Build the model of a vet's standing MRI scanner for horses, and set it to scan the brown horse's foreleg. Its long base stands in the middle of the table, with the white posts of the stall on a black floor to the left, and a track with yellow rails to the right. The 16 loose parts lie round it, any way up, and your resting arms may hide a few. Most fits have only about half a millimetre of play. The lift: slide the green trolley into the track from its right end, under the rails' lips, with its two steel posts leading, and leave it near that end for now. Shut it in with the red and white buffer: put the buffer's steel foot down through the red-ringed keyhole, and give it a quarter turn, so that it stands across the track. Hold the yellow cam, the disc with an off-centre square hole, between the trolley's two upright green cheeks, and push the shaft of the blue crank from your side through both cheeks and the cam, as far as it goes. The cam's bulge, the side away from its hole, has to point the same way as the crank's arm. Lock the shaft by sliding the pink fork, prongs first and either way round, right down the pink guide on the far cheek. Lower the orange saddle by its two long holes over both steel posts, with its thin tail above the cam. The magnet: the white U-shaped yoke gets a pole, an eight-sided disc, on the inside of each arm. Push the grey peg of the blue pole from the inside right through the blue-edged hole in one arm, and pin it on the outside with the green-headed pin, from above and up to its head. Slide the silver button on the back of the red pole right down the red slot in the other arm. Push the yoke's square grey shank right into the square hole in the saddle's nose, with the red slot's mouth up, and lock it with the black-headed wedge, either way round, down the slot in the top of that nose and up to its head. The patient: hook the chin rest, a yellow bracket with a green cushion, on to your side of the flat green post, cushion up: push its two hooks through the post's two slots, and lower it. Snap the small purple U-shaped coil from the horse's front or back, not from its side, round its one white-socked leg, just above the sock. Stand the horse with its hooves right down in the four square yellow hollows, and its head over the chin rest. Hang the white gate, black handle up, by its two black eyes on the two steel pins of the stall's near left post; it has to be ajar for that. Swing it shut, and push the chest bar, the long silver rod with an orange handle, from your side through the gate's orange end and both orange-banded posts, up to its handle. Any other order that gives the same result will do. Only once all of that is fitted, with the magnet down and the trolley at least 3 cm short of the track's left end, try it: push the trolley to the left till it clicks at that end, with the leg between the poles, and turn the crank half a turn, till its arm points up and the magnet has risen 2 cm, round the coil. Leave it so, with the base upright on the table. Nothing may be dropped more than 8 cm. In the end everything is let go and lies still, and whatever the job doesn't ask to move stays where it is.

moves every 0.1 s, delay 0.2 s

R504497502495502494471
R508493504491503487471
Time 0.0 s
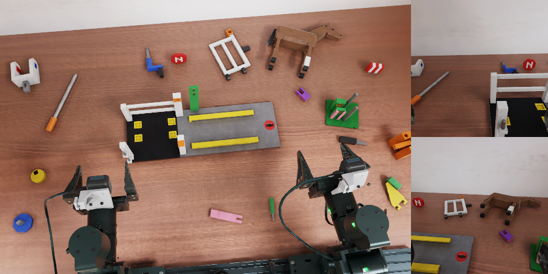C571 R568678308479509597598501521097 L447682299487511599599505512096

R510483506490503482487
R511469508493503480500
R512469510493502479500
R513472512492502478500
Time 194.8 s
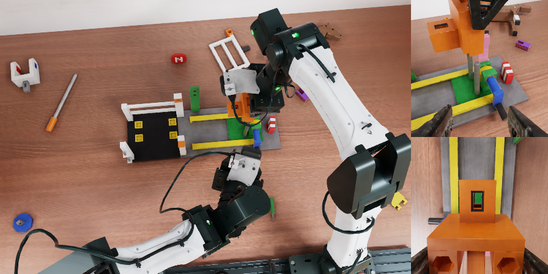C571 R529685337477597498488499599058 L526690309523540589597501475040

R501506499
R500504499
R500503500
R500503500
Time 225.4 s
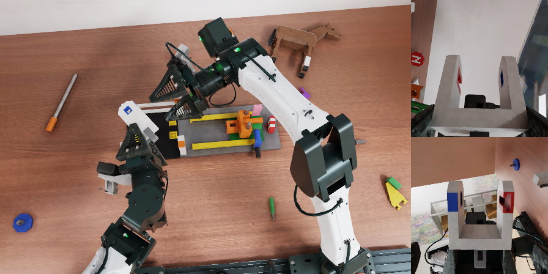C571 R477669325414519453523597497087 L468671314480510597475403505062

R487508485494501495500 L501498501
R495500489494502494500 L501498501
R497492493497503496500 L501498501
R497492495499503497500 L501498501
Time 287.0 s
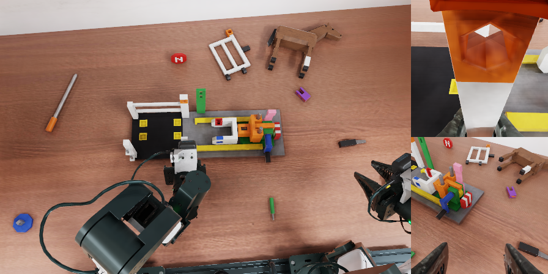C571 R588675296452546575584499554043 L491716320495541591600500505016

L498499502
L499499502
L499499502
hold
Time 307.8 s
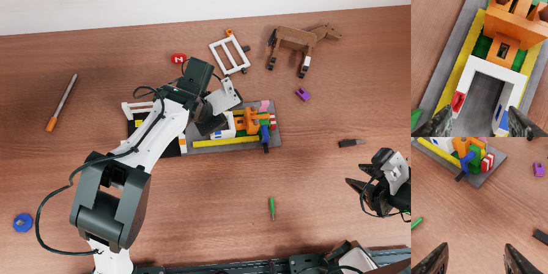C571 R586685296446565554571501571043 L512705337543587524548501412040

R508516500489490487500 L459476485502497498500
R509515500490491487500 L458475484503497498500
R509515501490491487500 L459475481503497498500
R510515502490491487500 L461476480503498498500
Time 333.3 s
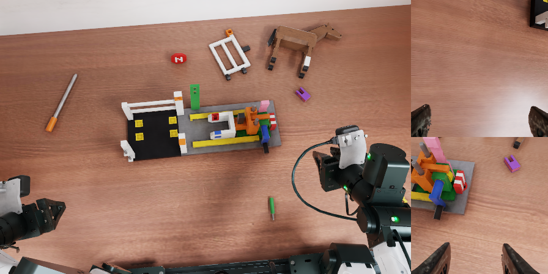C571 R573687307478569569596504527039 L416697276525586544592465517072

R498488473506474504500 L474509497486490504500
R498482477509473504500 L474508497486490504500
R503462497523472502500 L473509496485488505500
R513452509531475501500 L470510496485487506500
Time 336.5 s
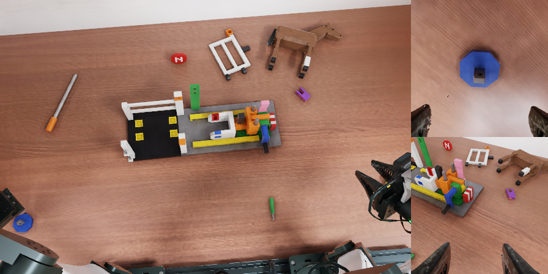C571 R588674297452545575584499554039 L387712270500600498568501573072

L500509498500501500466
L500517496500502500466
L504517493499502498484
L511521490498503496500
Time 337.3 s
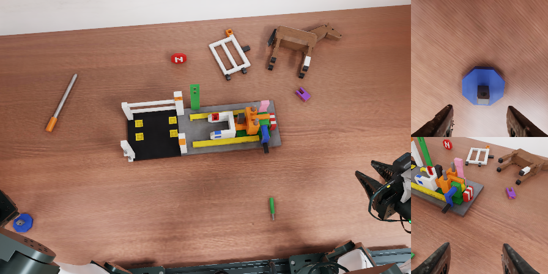C571 R588674296452546575584499554039 L385716271496600500570503572038

L511517492498502496500
L511516492498502496500
L511516492498502496500
L511515492498502496500
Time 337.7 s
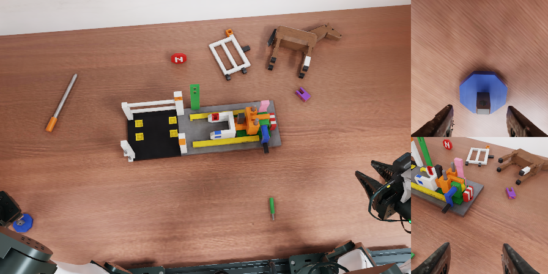C571 R588674296452546575584499554039 L385720271496600500570503571038

L512515492498502496500
L512515492498501496500
L511513492498501496500
L511511492498501496500
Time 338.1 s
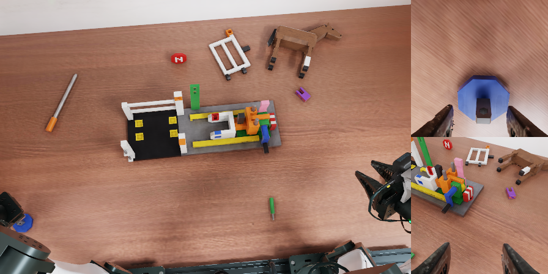C571 R588674296452546575584499554039 L385722271496600500570503571038

L511509492498501496488
L511508492498501496488
L511508492498501496494
L511508492499501496500
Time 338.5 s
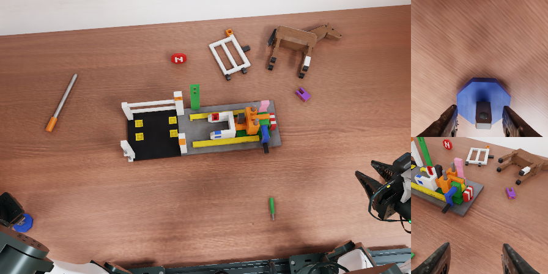C571 R588674296452546575584499554039 L385723271496600500570503571030

L509506494499501497500
L505503496
L501501498500501499492
L501500498500500499492
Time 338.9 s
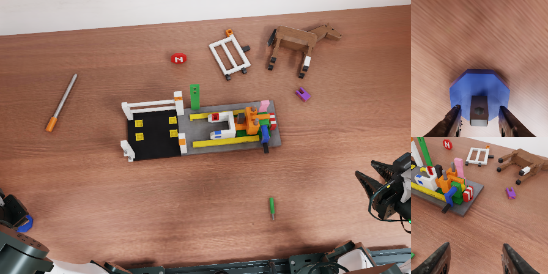C571 R588674296452546575584499554039 L388725269499600499571502571027

hold
hold
hold
hold
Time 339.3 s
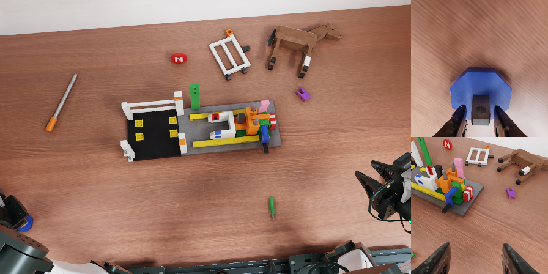C571 R588674296452546575584499554039 L388725269499600499571502570019

L500500500500500500482
L500500500500500500482
L500500500500500500490
L500500500500500500490
L500500500500500500490
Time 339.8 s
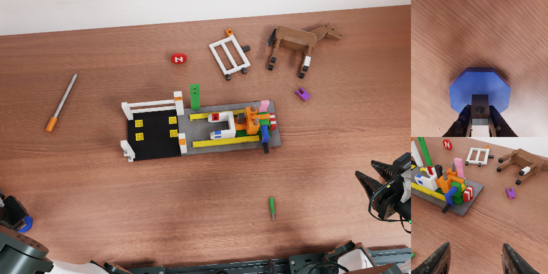C571 R588674296452546575584500554039 L388725269499600499571501570011

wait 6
R493498506495494503494 L501488499
R486495512491488505494 L501476498
R484493517488485505500 L506469510502504503490
R487490519487487504500 L504463526505508510490
R490492516489490502500 L503464532506509513490
R489493516489491502500 L511467534507511512490
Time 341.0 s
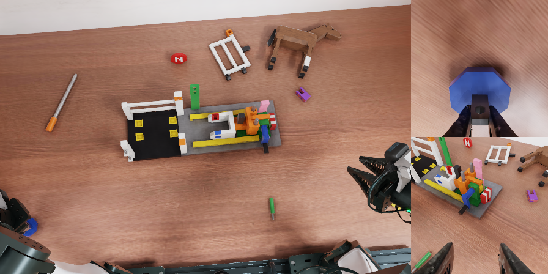C571 R582674299439549563575509565035 L392722268504600496572500570011

R487494516489491501500 L518472532507511511490
R486493517489491501500 L522474530507511511490
R483493518488491500500 L527476528508511510490
R480494519488490499500 L528477527508510511490
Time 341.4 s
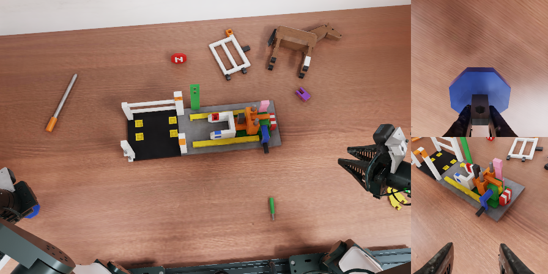C571 R576673303430554548565520573035 L397714278494600503581503558011

R480495519489491499500 L528478525508510510490
R477496519488491498500 L529478524509510509490
R473496519488490497500 L531479522510510509490
R474496518489491497500 L530480520510510508490
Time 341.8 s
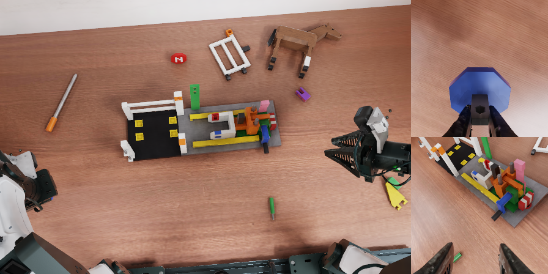C571 R568672308425558531555530578035 L407708286487599510589507545011

R471498517489492496500 L531480518511510507490
R466498516489491495500 L532482516511510507490
R465498515490491495500 L532482515511510506490
R464499514491492494500 L531483513511509506490
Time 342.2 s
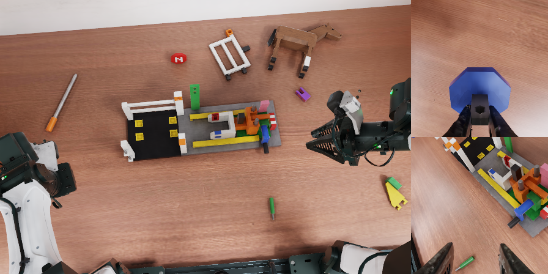C571 R557672311423563512545538581035 L417704292483596521594510533011

R462500512491493493500 L531485512511509505490
R459501511491493493500 L532485511511510505490
R473500510494496495500 L521488508509506504490
R473501507495497495500 L521488507509505503490
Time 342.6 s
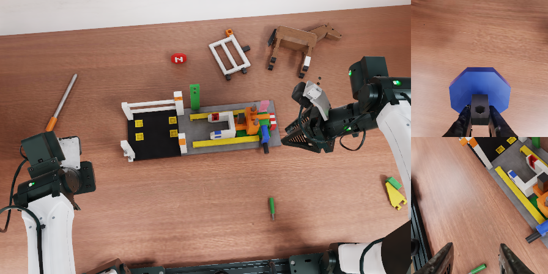C571 R544673313427568495536545582035 L429701296482593532597512520011

R468501506496496494500 L525489507510507503490
R458501504495493494500 L532487508512509503490
R471500505496496495500 L521489507510506502490
R472501503497497495500 L521490506510505502490
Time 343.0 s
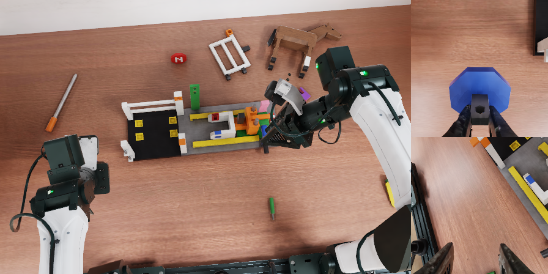C571 R533674313431571485533549581035 L437699298483590540598514510011

R467501501497496494500 L525490505510507502490
R458502498497494493500 L532488505512509501490
R470502501498497495500 L521489505510505501490
R471503499498497495500 L522490504510505500490
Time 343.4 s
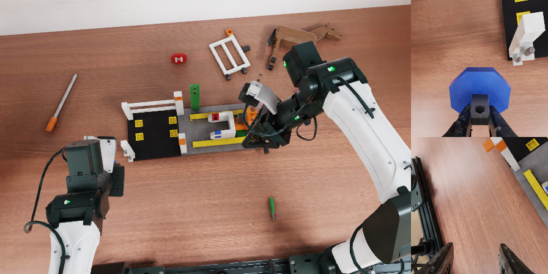C571 R523675311436574477529551581035 L446697300486586549599516500011

R467502497499497495500 L527491503511507500490
R458503493498495494500 L533490503513509499490
R462503492499496494500 L537489503513509499490
R467503494499497495500 L540490502514509498490
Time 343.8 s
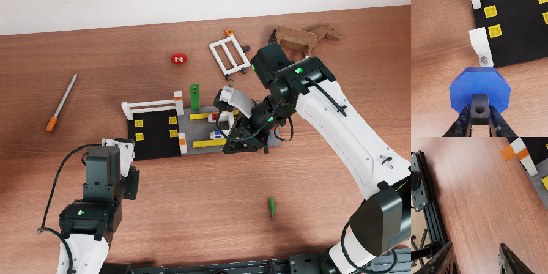C571 R513677307442576470527552581035 L455696301491581558598517491011

R475502497500498496500 L534490501513507498490
R483501501 L533490499512506497490
R490500504 L535489498513506496490
R493499506 L535490497513507495490
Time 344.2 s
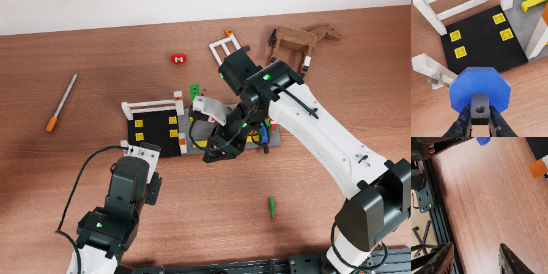C571 R503678303448578465526553581035 L470695301502572569595519477011

R493499506 L533490494512506494490
R493498506 L531489493511505493490
R493498506 L528489493509504493490
R495499504 L522490494508502493490
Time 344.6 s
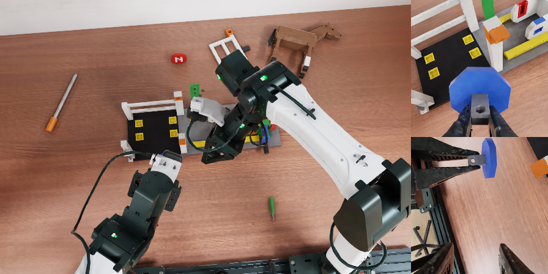C571 R503678303448578465527553580035 L481694300512565575593519469011

R497500502 L513491497506500494490
R498500501 L510492497506500495490
L511491496506500495490
L512490495505501494490
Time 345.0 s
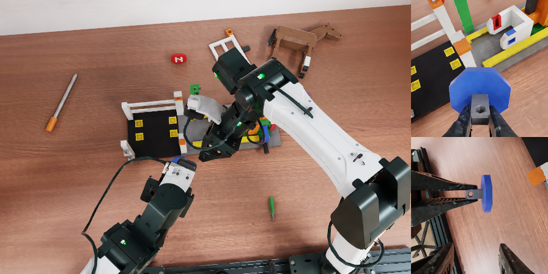C571 R502678304448579466526552581035 L489693298519560578592518464011

L510490496505500494490
L508490497505500494490
L508491497504500495490
L509491497504501495490
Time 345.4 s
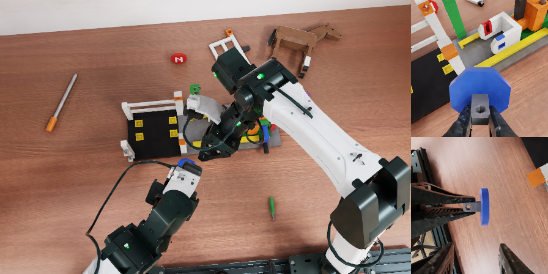C571 R502678304448579467526552581035 L492692297522557579591517462011

L508491497504500495490
L505492498503500495490
L503493499503499496490
L502492500503499496490
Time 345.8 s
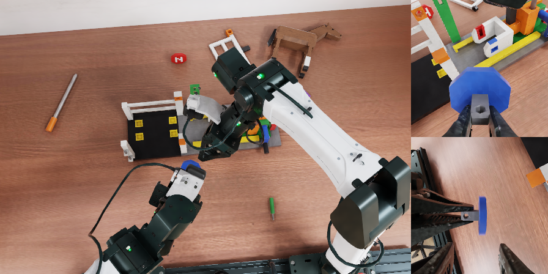C571 R502678304448579467526552581035 L494692296525555579590516460011

L502492500503499496490
L502492500503499496490
L502492500503499496490
L502494500502499497490
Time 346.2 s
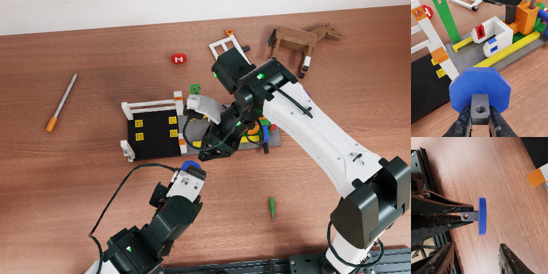C571 R502678304448579467526552581035 L495692296525555580590516461011

L501497500
hold
hold
hold
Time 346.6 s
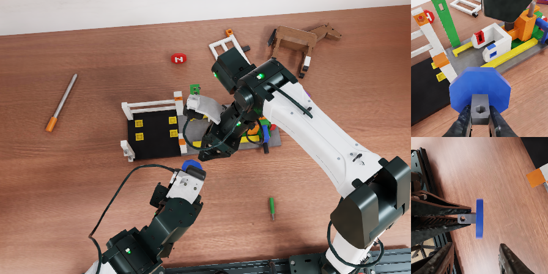C571 R502678304448579467526552581035 L495690296526553581591515462011

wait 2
R495506498
R490513495499500501500
R490518492
R495522488495501498500
